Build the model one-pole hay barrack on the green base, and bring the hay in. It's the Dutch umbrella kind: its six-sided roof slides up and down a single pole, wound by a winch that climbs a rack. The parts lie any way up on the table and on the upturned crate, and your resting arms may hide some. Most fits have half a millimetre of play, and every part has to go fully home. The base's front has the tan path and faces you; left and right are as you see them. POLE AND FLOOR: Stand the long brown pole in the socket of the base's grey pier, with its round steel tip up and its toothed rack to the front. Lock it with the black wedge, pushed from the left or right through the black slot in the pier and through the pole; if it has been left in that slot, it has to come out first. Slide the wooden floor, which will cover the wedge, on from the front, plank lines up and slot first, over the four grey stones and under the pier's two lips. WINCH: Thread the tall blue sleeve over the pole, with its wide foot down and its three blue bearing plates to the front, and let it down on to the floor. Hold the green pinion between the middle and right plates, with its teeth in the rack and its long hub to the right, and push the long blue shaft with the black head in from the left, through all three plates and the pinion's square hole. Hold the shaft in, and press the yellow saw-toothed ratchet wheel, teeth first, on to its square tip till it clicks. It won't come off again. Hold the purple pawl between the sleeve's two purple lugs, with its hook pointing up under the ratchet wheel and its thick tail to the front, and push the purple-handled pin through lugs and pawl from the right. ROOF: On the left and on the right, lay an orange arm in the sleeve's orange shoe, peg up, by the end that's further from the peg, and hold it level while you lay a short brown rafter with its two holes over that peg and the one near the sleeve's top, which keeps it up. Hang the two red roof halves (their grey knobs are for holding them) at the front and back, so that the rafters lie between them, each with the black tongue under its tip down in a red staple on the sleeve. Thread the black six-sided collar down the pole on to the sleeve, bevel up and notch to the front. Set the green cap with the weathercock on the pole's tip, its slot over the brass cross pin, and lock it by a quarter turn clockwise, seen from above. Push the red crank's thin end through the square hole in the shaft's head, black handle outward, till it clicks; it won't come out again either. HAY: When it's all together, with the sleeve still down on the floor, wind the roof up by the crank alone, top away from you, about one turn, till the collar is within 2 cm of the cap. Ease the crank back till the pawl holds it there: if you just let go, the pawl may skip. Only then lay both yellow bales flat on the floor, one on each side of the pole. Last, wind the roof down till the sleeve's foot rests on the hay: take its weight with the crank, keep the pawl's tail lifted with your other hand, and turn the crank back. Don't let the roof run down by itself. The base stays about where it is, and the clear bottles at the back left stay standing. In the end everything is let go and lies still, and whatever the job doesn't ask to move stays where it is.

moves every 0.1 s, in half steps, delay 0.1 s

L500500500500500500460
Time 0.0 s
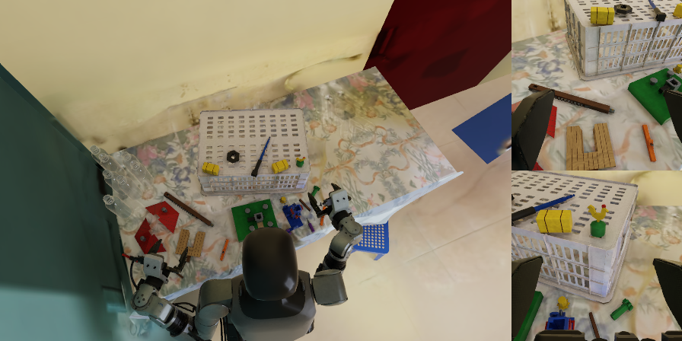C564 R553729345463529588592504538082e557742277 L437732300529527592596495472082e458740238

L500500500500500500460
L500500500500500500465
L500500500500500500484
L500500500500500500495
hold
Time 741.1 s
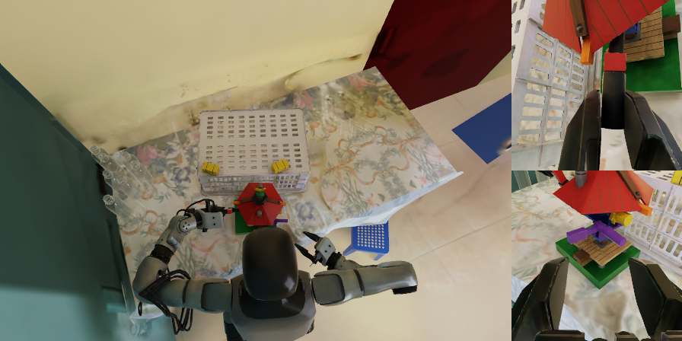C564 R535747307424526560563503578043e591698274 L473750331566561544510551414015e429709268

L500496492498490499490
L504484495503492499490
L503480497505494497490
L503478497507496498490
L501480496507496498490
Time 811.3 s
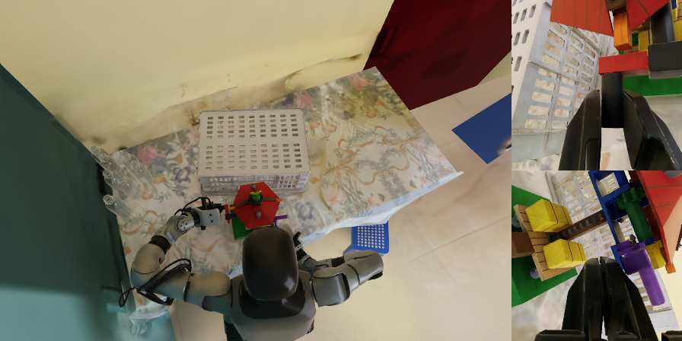C564 R515757318438516577531415543000e581722285 L470750335565558549518552416015e430697275

R501488498 L502506494
R502492501 L502506494
R500490500 L502506494
R502490501 L502506494
R500488500 L501506496
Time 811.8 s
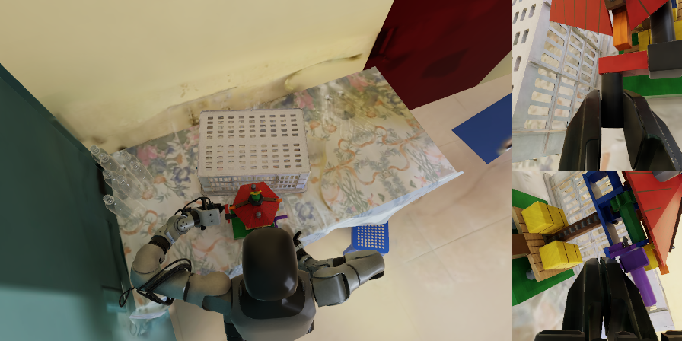C564 R516755318438517577531415543000e581721285 L470750335565558549518552416015e430697275

R500488500 L501506496
R500490500 L501506496
R502494501 L502506494
L502506494
L502506494
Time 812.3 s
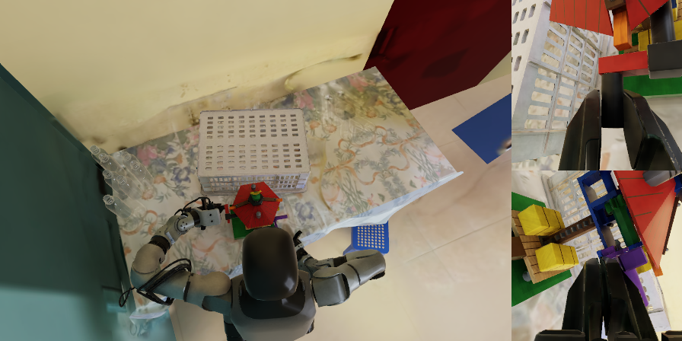C564 R516754318438517577531415543000e581720285 L470750335565558549518552416015e430697275

L502506494
L502506494
L501506496
L499506496
L501506496
L502506494
L502506494
L502506494
L501506496
L499506496
R500494500 L500500494
R500490500 L502492492
R500494500 L502488492497504501490
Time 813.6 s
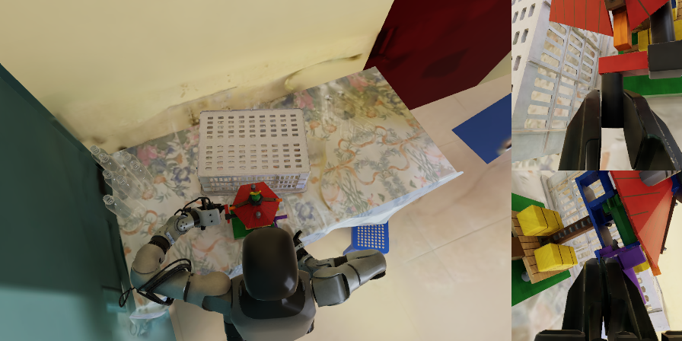C564 R516753318438516577531416543000e582720285 L470750334564559549517552416015e430697275

R500502500 L502486492
R500506500 L504486489
R500510500 L504486487498504499490
R502512501 L505488483
R501510498 L503490482
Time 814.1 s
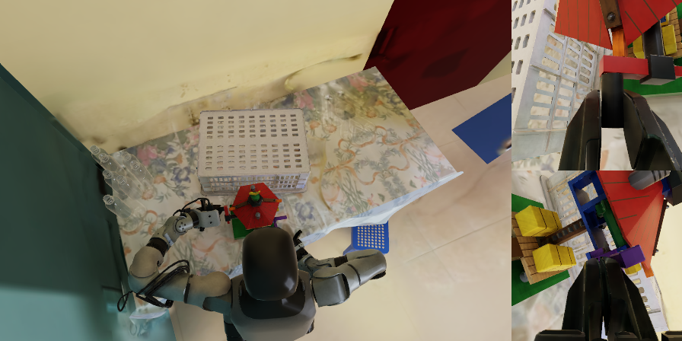C564 R516753318438516577531415543000e582720285 L470747332565559547515551415015e430695273

R501508498 L505492485
R499508497 L504496487
R499510497 L504500487
R499510496 L504500487
R501508496 L503500490
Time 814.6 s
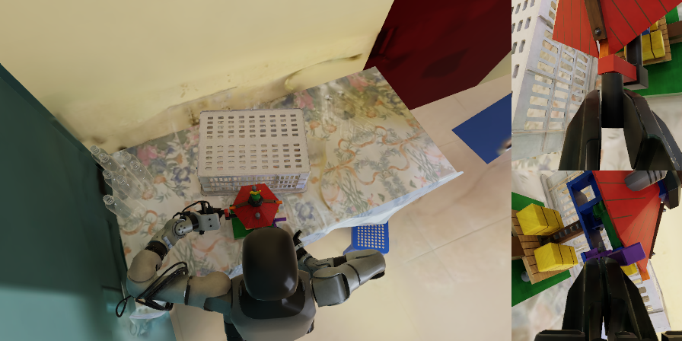C564 R516754319438516577531415543000e581720285 L471746329566559546514550415015e429694270

R501508496 L503502490
R499508496 L503502490
R501508496 L504504489
R499508496 L504504489
R499508496 L503502490
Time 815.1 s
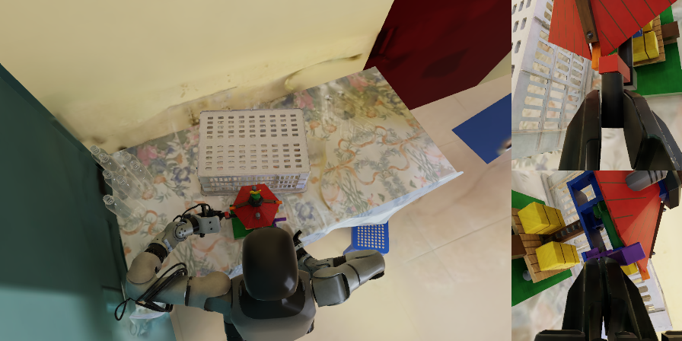C564 R516755319438516577531415543000e581721285 L471747327566560546514550415015e429694269

R499508496 L503502490
R499508496 L503502490
R499508496 L504502489
R499508496 L504504489
R499508496 L504504489
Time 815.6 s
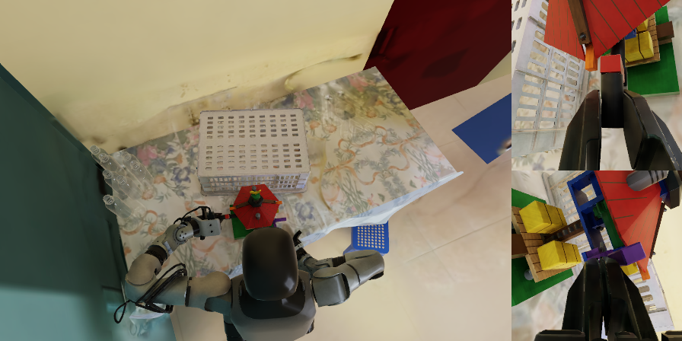C564 R516756319438516577531415543000e581721285 L471748325565560546514550415015e429693268

R499508496 L504504489
R499506496 L503502490
R499504496 L502500494
R499504496 L503498497
R499504496
